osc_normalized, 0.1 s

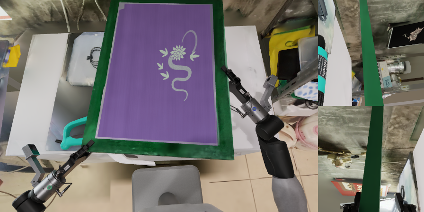R 523 -217 179, 82 57 8, 8 3 -100, 55. L 288 264 170, 67 -74 2, -7 -3 100, 33. Camera 184 43 854, 32 -2 -95, -7 -100 0

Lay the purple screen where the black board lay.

[-0.004, -0.034, -0.014, 0.012, 0.005, -0.010, 0.71, 0.000, -0.033, 0.003, 0.010, 0.004, -0.016, 1.00]
